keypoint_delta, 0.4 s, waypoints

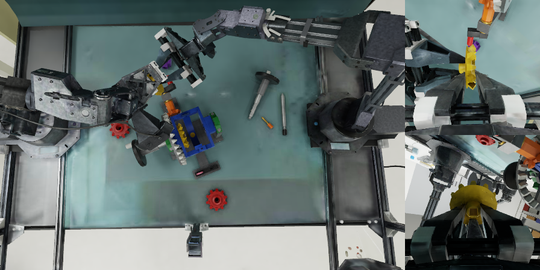R -104 588 247, -78 44 -44, 60 32 -73, 24. L -127 566 219, 18 83 52, -77 45 -45, 13. Camera 797, 2 99 16, 100 -2 0

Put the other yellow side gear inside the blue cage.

R500500500490495511509505488 L500500499507496504494504496
